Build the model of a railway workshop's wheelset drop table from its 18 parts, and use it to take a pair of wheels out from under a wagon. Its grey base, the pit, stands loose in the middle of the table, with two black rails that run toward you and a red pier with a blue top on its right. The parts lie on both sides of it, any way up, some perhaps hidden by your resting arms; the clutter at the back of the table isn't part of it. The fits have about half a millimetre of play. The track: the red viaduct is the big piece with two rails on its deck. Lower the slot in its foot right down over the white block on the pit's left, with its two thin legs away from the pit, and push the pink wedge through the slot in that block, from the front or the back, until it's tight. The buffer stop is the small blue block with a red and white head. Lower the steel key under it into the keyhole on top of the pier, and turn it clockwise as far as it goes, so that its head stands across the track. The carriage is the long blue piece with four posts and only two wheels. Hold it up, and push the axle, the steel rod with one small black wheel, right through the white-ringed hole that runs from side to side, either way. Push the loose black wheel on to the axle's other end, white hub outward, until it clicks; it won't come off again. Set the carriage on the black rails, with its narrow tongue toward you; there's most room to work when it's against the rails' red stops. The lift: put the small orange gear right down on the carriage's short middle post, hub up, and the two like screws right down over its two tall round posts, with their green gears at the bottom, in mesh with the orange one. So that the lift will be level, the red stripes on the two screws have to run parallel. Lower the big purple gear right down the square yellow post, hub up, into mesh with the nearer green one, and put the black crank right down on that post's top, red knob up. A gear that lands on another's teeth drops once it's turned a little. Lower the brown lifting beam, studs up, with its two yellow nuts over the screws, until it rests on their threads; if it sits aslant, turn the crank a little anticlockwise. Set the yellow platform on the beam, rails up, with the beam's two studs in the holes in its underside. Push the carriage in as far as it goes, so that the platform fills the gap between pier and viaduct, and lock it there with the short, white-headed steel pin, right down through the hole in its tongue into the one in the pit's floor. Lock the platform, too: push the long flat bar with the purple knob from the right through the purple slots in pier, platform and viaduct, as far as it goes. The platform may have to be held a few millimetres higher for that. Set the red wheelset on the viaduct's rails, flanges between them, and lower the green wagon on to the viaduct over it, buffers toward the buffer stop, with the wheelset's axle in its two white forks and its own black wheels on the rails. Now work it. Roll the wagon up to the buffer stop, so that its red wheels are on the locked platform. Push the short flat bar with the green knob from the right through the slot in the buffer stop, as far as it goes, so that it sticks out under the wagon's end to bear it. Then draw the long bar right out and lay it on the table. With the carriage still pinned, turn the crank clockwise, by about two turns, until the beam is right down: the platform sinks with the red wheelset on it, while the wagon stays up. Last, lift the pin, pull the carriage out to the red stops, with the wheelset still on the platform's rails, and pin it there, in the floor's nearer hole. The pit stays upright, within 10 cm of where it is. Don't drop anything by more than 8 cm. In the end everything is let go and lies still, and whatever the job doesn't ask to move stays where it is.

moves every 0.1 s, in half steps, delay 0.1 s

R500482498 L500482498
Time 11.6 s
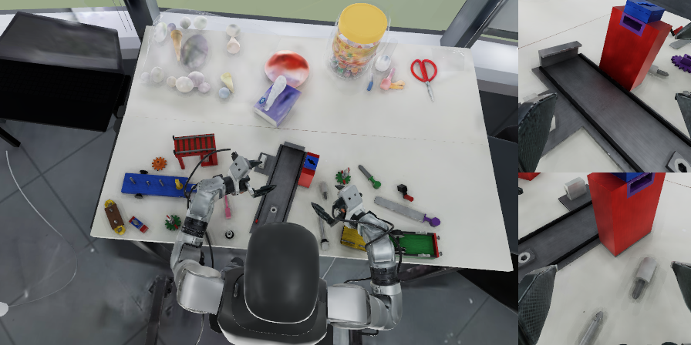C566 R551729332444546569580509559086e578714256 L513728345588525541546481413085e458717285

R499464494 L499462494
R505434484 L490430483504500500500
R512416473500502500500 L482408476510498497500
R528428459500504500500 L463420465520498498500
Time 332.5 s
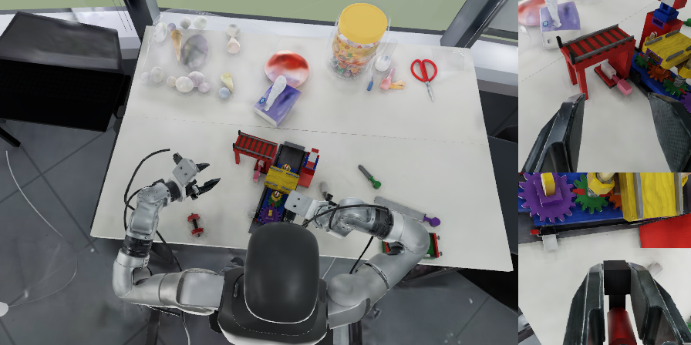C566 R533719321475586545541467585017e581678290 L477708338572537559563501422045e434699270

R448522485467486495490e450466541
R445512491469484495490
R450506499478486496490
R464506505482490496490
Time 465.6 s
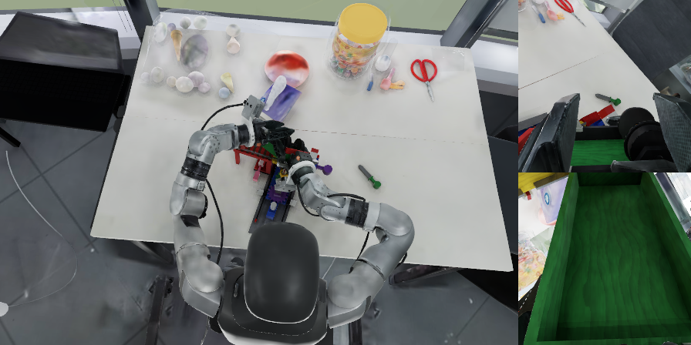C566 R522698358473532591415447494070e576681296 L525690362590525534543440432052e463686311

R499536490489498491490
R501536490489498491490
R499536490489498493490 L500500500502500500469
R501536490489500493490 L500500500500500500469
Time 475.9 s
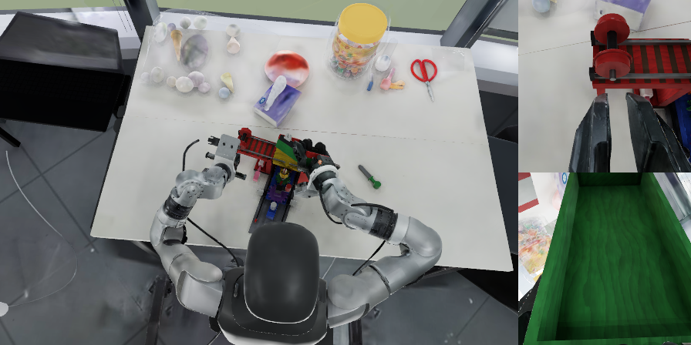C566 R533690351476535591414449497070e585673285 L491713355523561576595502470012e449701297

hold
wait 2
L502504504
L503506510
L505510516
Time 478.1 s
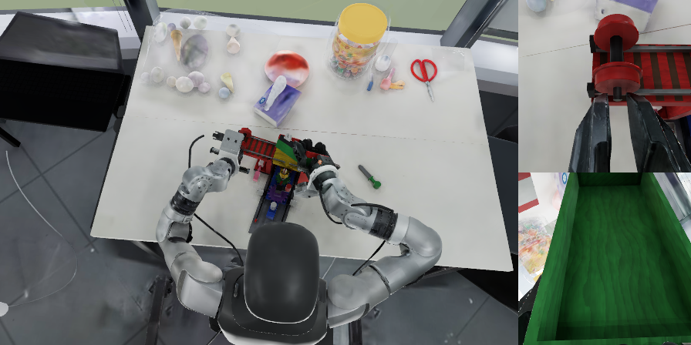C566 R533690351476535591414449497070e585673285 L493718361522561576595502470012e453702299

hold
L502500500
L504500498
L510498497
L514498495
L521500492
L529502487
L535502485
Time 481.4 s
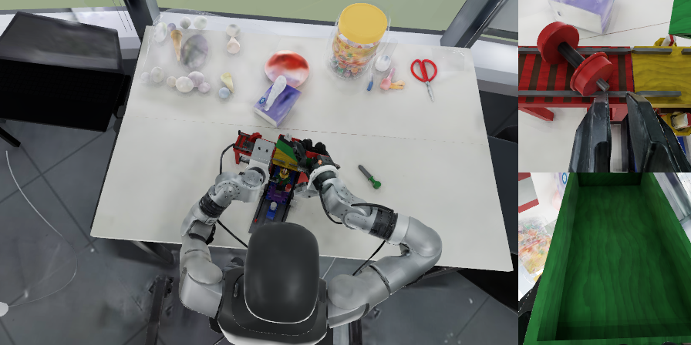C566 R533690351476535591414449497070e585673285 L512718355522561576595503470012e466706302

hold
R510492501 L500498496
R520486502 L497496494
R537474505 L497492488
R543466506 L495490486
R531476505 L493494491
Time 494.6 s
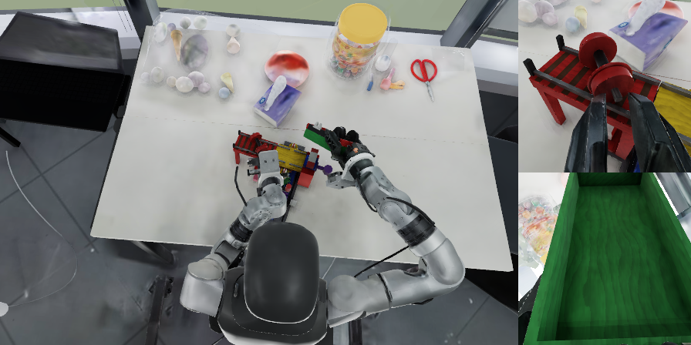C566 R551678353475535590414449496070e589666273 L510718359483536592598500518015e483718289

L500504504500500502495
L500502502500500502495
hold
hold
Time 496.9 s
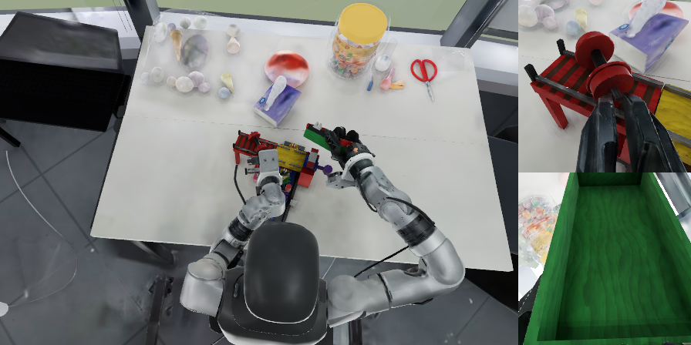C566 R551678353475535590414449496070e589666273 L509717359485535593599502515007e482718290

L499502492498528498494
L501502492498528496494
L501500492498530496494
L501502492498528496494
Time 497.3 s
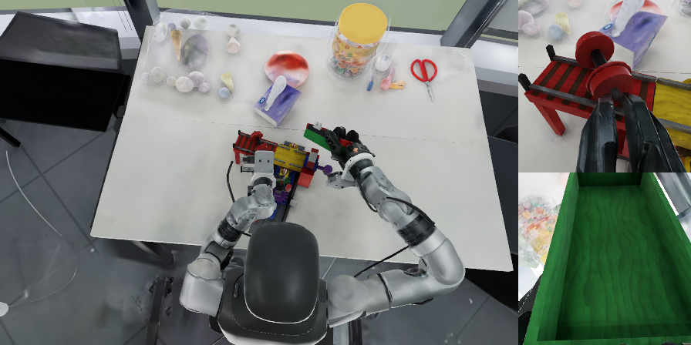C566 R551678353475535590414449496070e589666273 L509717358500535594600503499007e475718290

L501500492498528496494
L499500492498528496494
L497500492498528496494
L499500492498528496494
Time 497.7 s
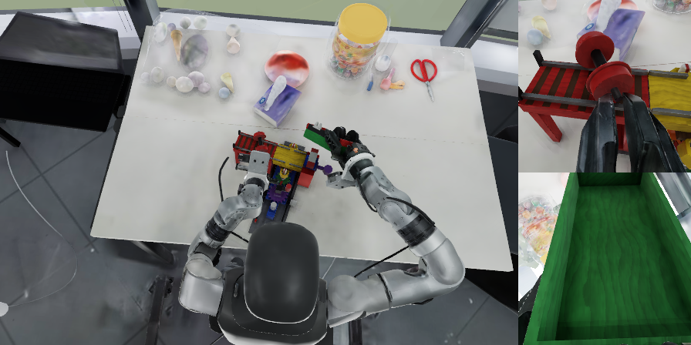C566 R551678353475535590414449496070e589666273 L509717357516535592598503482007e468717290

L499500494498528496494
L500500496498528496494
L500498496500526496494
L498498498499526494494
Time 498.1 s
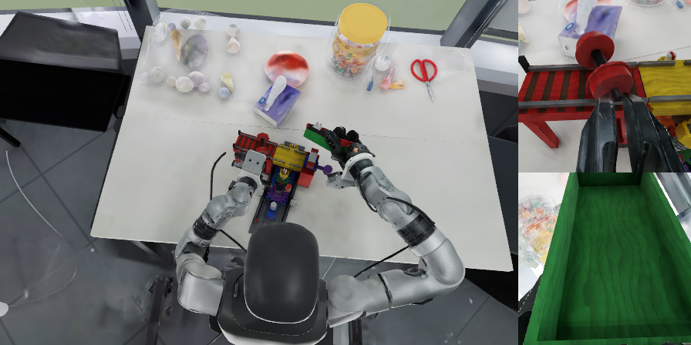C566 R551678353475535590414449496070e589666273 L509717356532536588594504465007e461715290

L496498498498526496494
L494498501498524496494
L496498500498524496494
L496494502500524496494
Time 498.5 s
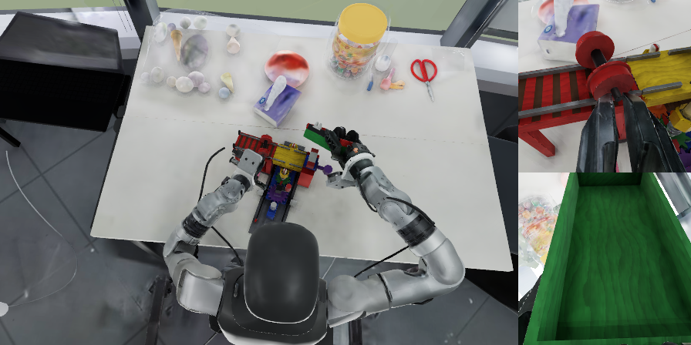C566 R551678353475535590414449496070e589666273 L509718354546537581586503449007e455712290

L500494502500520496494
L504494502502514498494
L506496501502506498494
L504496504
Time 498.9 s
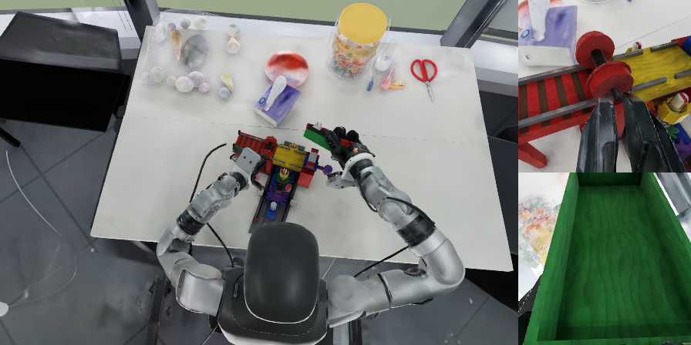C566 R551678353475535590414449496070e589666273 L511718353557536574579501438007e452710291

L500494504
L496496504
L491496507
L493494507
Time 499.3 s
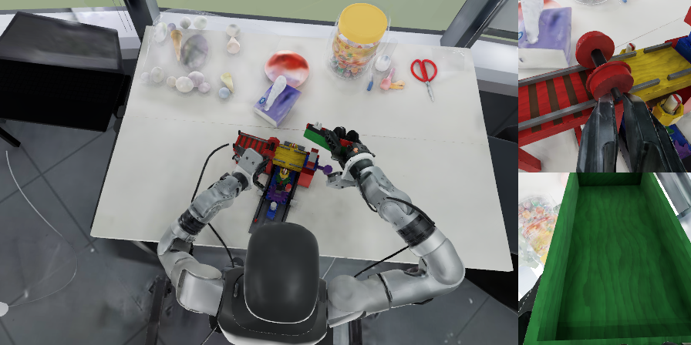C566 R551678353475535590414449496070e589666273 L512718353558536573578501437007e452710291

L493494507
L491496507
L492494505
L492496505
L496498502
hold
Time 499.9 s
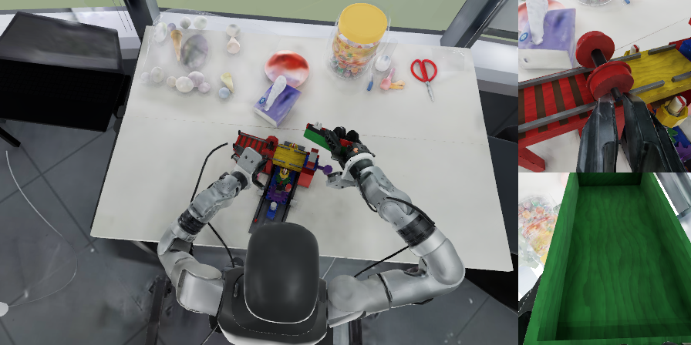C566 R551678353475535590414449496070e589666273 L512717354557536574579502439007e452710291

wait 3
L500504498498498500494
L500504498
L500506498500496500494
L502504498
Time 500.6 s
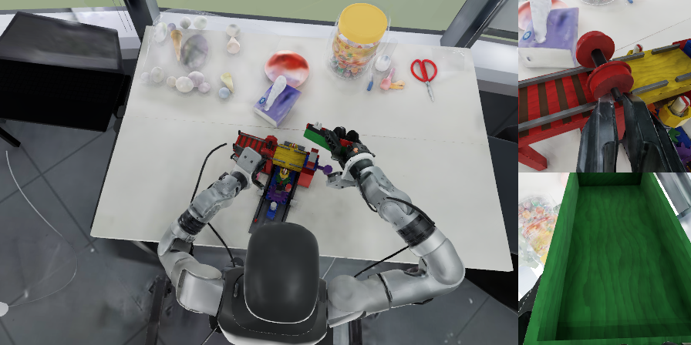C566 R551678353475535590414449496070e589666273 L511718354556536575580501440007e453710291

L504500498
L504502498
L504502498
L504502498
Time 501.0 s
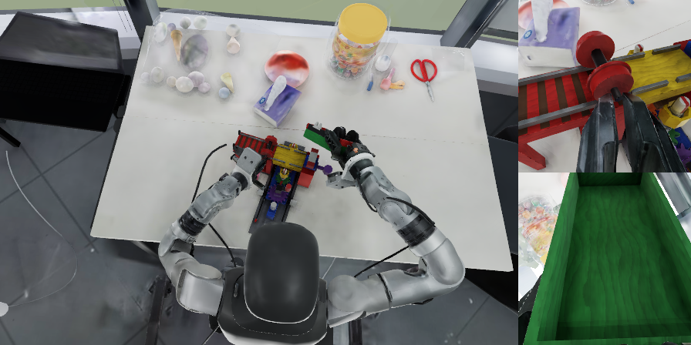C566 R551678353475535590414449496070e589666273 L511718354555536575580501441007e453711290

L502502498
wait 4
L500500498500500500514
hold
hold
L500500502500500500495
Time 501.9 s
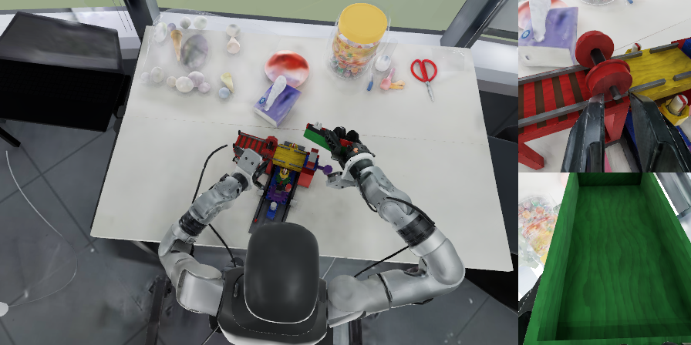C566 R551678353475535590414449496070e589666273 L512718353556536575580501440018e453711290

L500500502500500500494
hold
hold
hold
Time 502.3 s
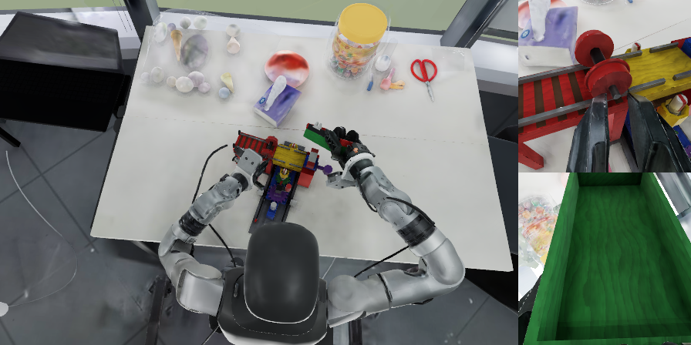C566 R551678353475535590414449496070e589666273 L512718353555536575580501440014e453711290

hold
L498498498
L497498494
L497496486
L492494481
L493494485
L495494484
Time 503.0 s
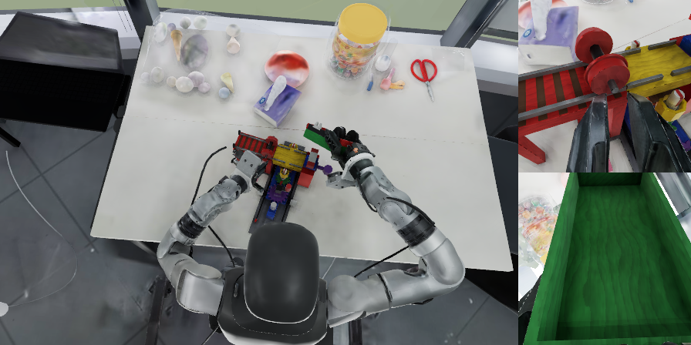C566 R551678353475535590414449496070e589666273 L511718352555535576580502440014e452711289

L497494484
L494492482
L494492482
L494492482
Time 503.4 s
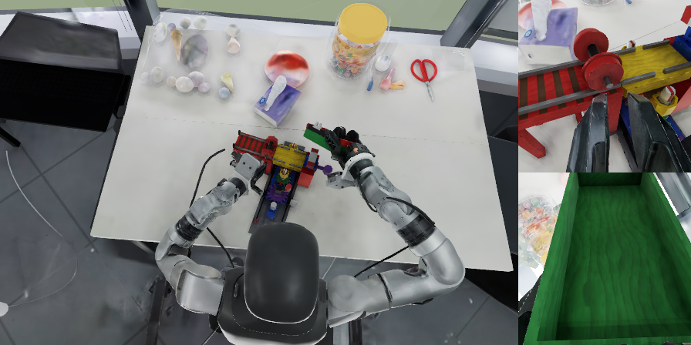C566 R551678353475535590414449496070e589666273 L510717350555535576580502440014e451711288

L497494486
L497496490
L497500494
L498502496
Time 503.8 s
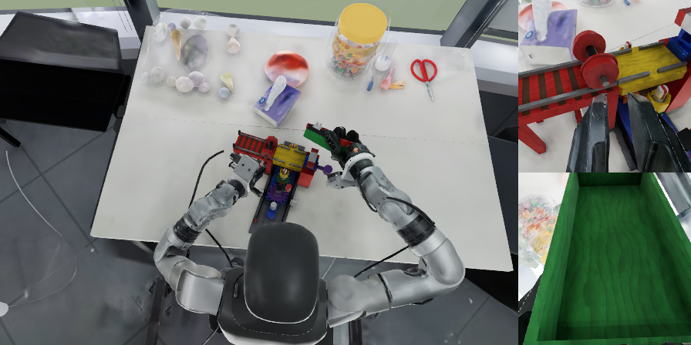C566 R551678353475535590414449496070e589666273 L510715348555535576580502440014e450711287

L498504496
L498504496
hold
hold
hold
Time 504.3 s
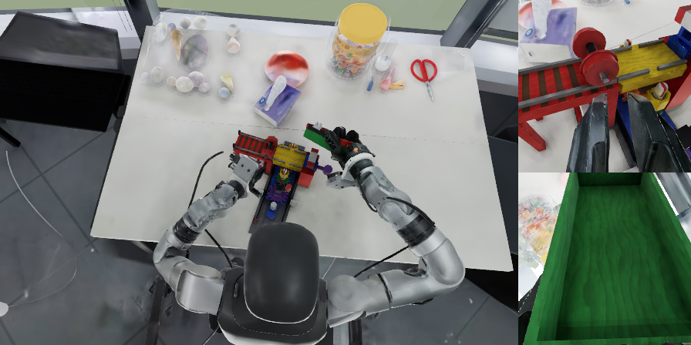C566 R551678353475535590414449496070e589666273 L509716348555535575580502440014e450711287

hold
R495502494494494501490 L502490496506504503500
R491504489488490503490 L501480494513508509500
R482506482478480504490 L501468490523514514500
R480506476472474505490 L503460488530518519500
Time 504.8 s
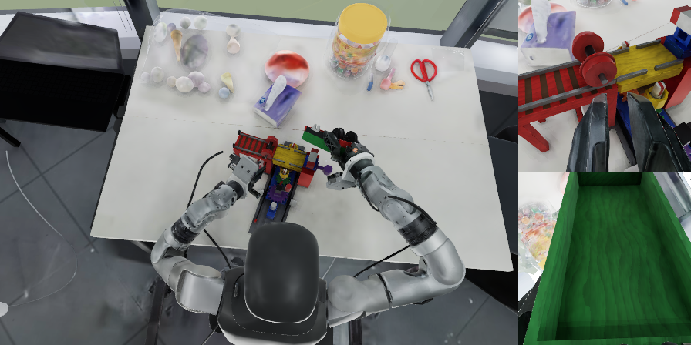C566 R549679352471539588415448495070e589665273 L509714347556534575578506438014e448710287

R473508470468470503490 L505456486536520521539
R471514467466470503490 L505458484536522523539
R469516465468470501490 L505460484536522521526
R471520465466470499490 L505464484536522521507
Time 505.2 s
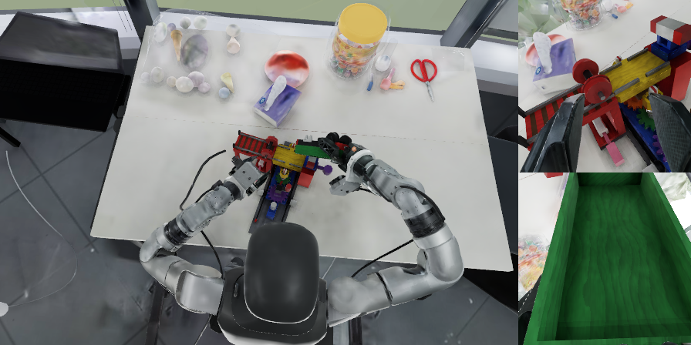C566 R545680347457552574416446490070e588663276 L509708344562527573568528432048e443705287

R466522461466470497490 L505464484536522521500
R466524459466470497490 L503468484536520523500
R466526459465472495490 L501468484536520523500
R466526459467472495490 L501470484536520523500
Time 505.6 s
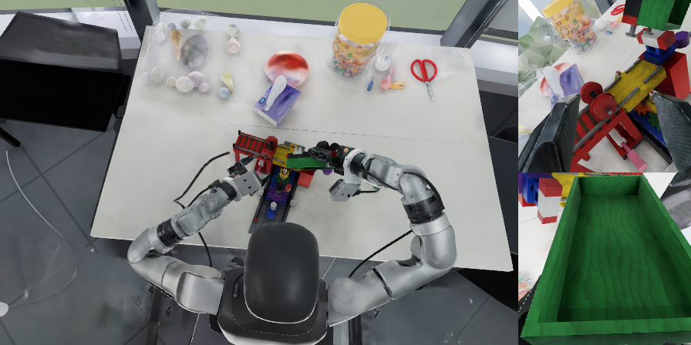C566 R539683341447566554417446485070e585662281 L509702341569521570554550432052e439699285

R466524459467474493490 L501472484536520521500
R466526459469476493490 L503472484536520521500
R466526459471478493490 L501476484536520523500
R468526461471480493490 L501476486536520523500
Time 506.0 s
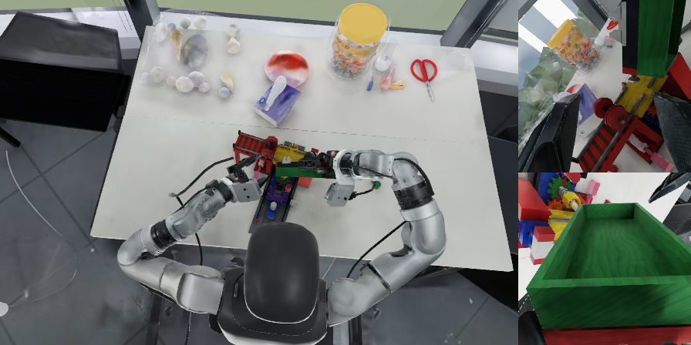C566 R532687335444576533417447482070e581661287 L509698338575516564538569439052e436694283

R466526461473482490490 L499478486536520523500
R464526463473484490490 L497478488536518523500
R466526463473486490490 L495478488536518523500
R466526463473486490490 L495480490536518523500
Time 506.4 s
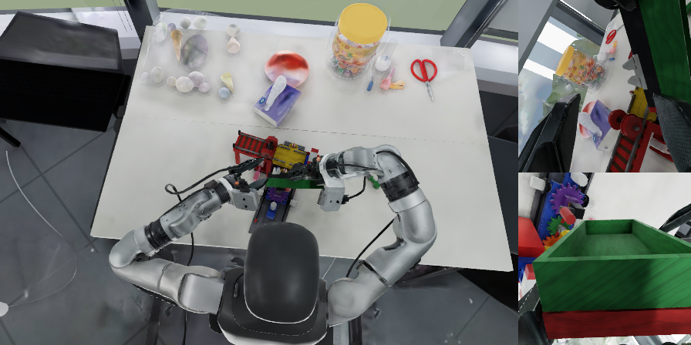C566 R526692329447584515416450481070e577660291 L509694334581514557520584450052e433690282

R469526465475488490490 L495482490536518523500
R467528467477490490490 L495484490536518523500
R480518478485494493490 L495486490536518523500
R491506487492498497490 L493488491536518523500
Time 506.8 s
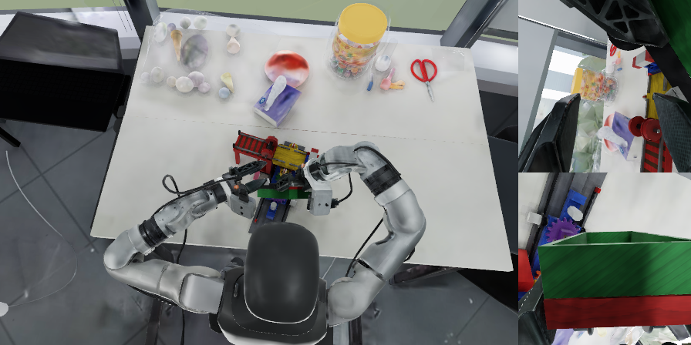C566 R521697324452588500414453481070e572659295 L509691331587513548503595468052e432686281

R497500494 L493490491536518523500
R498498496 L493488491536518523500
R498500496 L493490491536518523500
R498500496 L493490491536518523500
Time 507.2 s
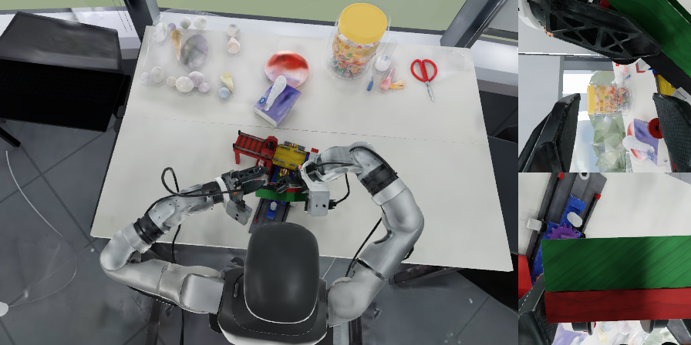C566 R520697323453588498413453482070e572659296 L509689328591515539488599489052e432684280

L493492491536518523500
L493494493538518523500
L493496493536516523500
L493496493536516523500
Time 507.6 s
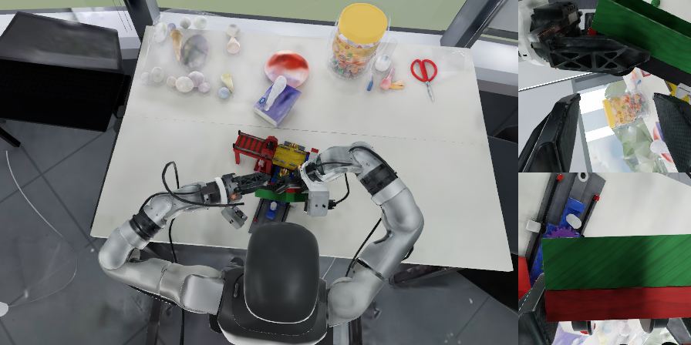C566 R520697323453588497414453482070e571659296 L508688325593520530475596512052e432681281

L493496493536516521500
L493498495536518521500
L493500495536516521500
L493500495536516521500
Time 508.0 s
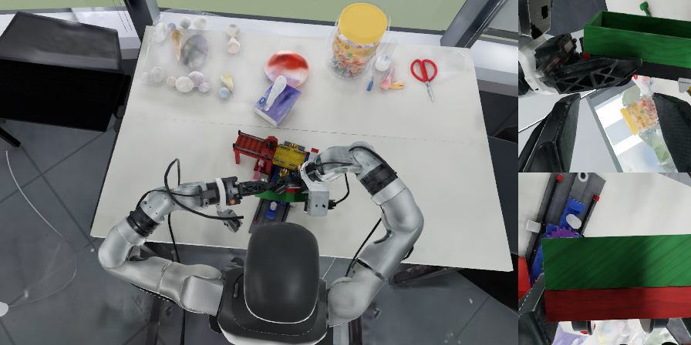C566 R520697323453588497414453482070e571659296 L508688323593527523466587536052e432680282

L493504493534516521500
L493502495534516521500
L493504495534516519500
L495504494532516519500
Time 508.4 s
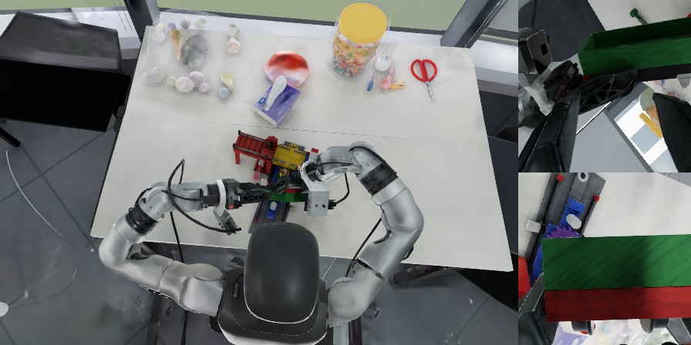C566 R520697323453588497414453482070e571659296 L508688320592534518462572557052e433679284

L496502500523510514500
L496502498521510512500
L496506496523510514500
L496504498523510512500
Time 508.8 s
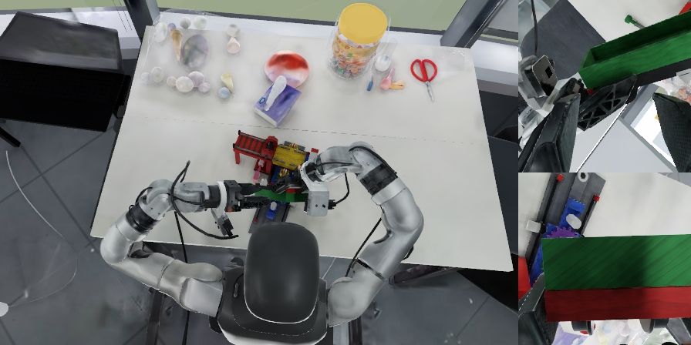C566 R520697323453588497414453482070e571659296 L508689318590541515461559571052e433679285

L496500504515504507500
L497498508
L497496508
L497494510
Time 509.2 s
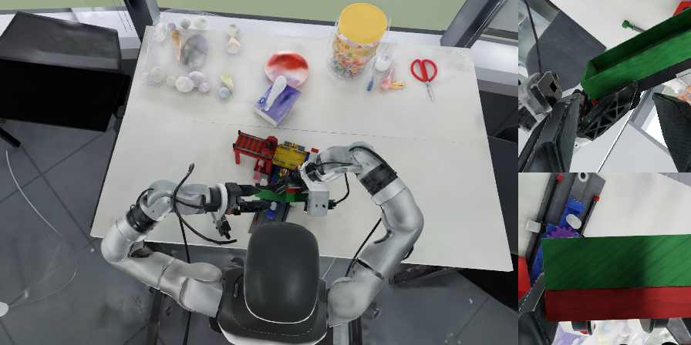C566 R520697323453588497414453482070e571659296 L508690317589544514462552577052e434679285

L497494510
L497496510
L497496510
L499496506
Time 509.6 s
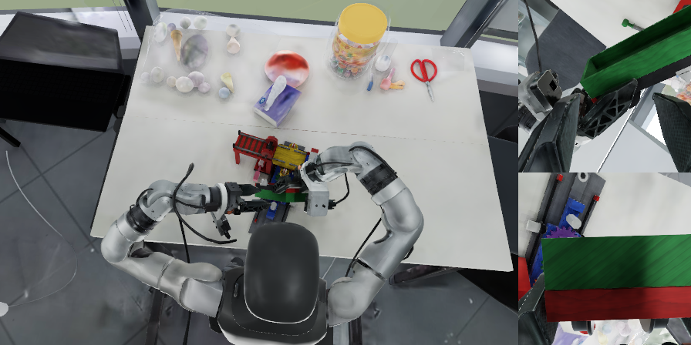C566 R520697323453588497414453482070e571659296 L508689318589544515462551577052e434679285

L500498504
hold
hold
L499506494509506507500
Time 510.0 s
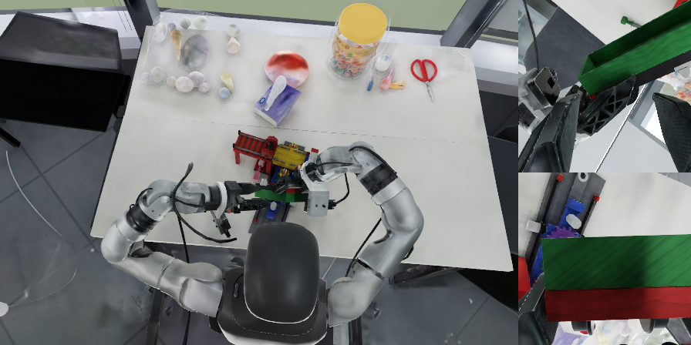C566 R520697323453588497414453482070e571659296 L507689318589543515462551577052e434679286

L499510490519512512500
L501512486521514512500
L501512486519514512500
L499512488519512512500
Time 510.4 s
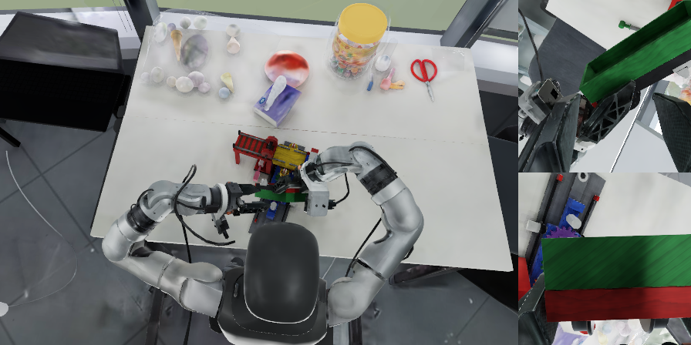C566 R520697323453588497414453482070e571659296 L507690317587547515463542583052e434679286

L499514488521514514500
L501512490517510510500
L499508494509506507500
L500504496
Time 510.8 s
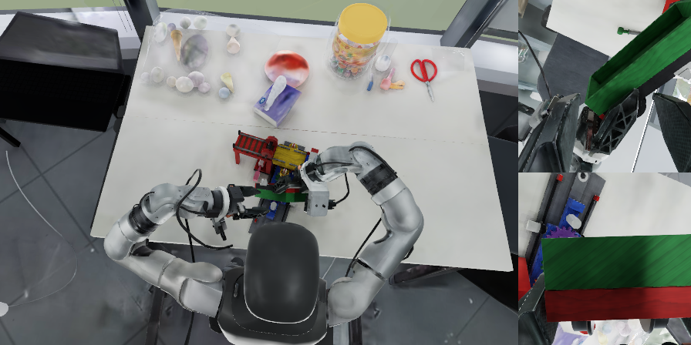C566 R520697323453588497414453482070e571659296 L507692316585551514466531589052e434680287

hold
hold
hold
R498500500504498502490 L500502498507502507500
R498500500506498503490 L500502500513504513500
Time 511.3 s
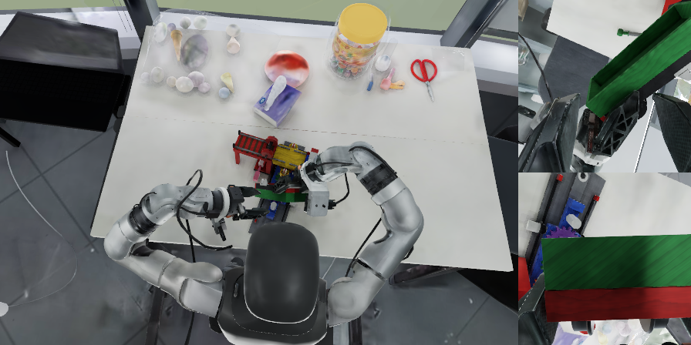C566 R520697323453588497414453482070e572659296 L507691316585552514467530590052e434679287

R496500498510496503490 L498506500520504520500
R496502500512496505490 L494510503522504524500
R494502501514496505490 L492512503525504528500
R492502503517496507490 L492512505527504530500
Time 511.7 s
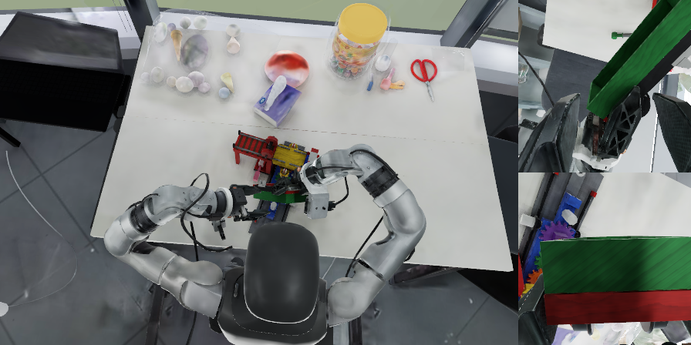C566 R519697322451587501415452477070e573660295 L508690316579558519468514594052e435676289

R490500503519496506490 L490514505529504531500
R492500503519496506490 L490514505529502533500
R492500503519496506490 L490516505529502533500
R492500503517494507490 L490516503527504534500
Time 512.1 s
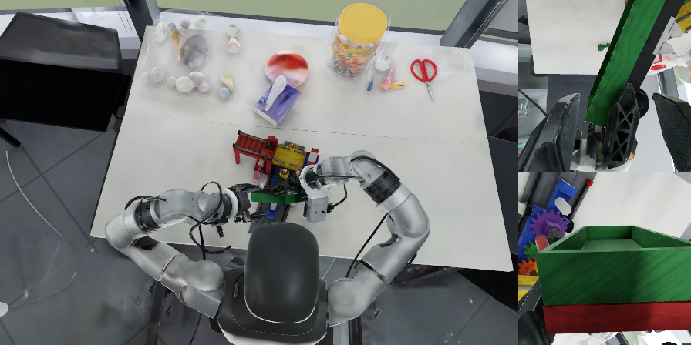C566 R517697323447585509418452469070e575661293 L507690317569566530471488595052e438671292

R492500503517494507490 L492518499521504530500
R492500503517496507490 L492516501521504528500
R494500505514498505490 L492516499516502525500
R494500503512498505490 L494514499514502521500
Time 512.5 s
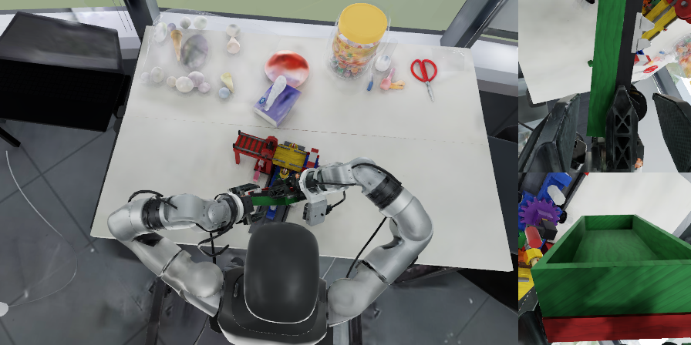C566 R516697323444581514421452462070e577662292 L506690318558571540477467591052e440665294

R498500502508500503490 L496512498505502514500
L498512498499500508500
L498508500
L498504500
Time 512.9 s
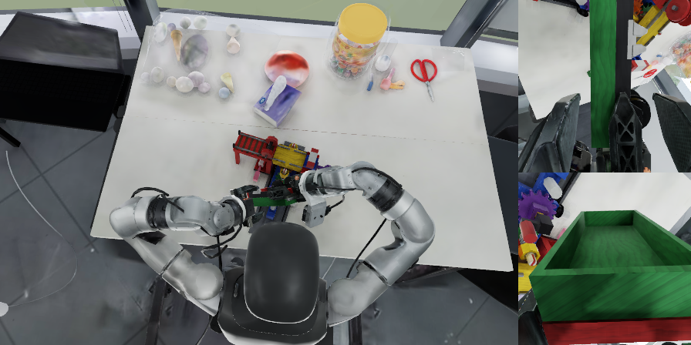C566 R516697322443580517422453459070e578663292 L505691317553573543481460590052e442663295

hold
hold
hold
hold
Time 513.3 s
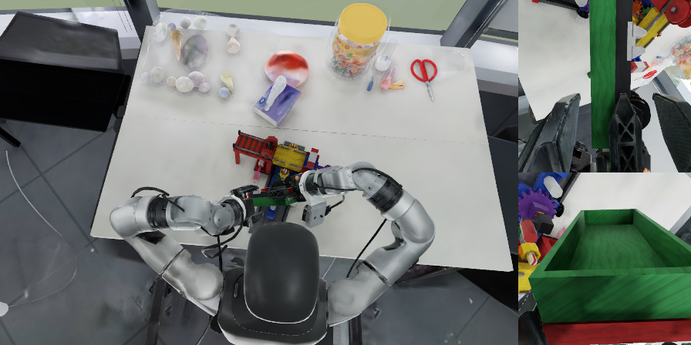C566 R516697323442580518422453460070e578663291 L505691318552573543481461590052e442663296

L506510501500500498500
L512518505
L517522510
L516520517
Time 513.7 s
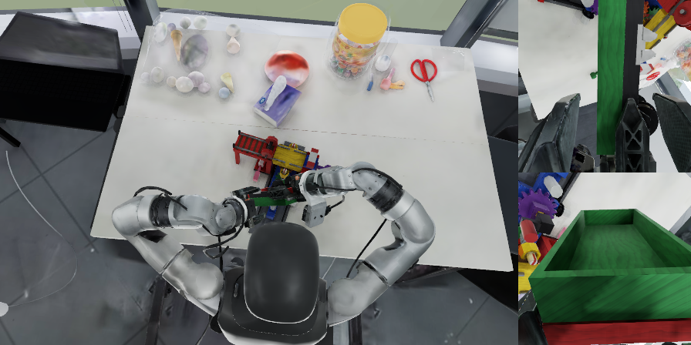C566 R516697323442580518422453460070e578663291 L507694317553574541481463591052e443664297

L514516517504498498500
L511512515
L509510513
L509508511
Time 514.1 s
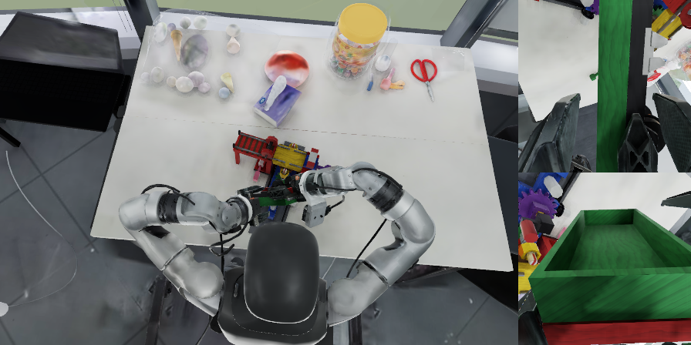C566 R516697323442580518422453460070e578663291 L509697319554574542480463591052e445667299

L507504509
L507504509
L507506511
L505504512
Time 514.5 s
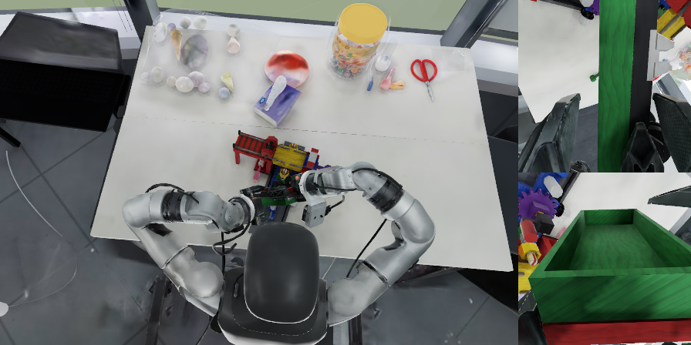C566 R516697323442580518422453460070e578663291 L510699320553574542480463591052e446668301

L503498510
L501496506
L500496504
L500496504
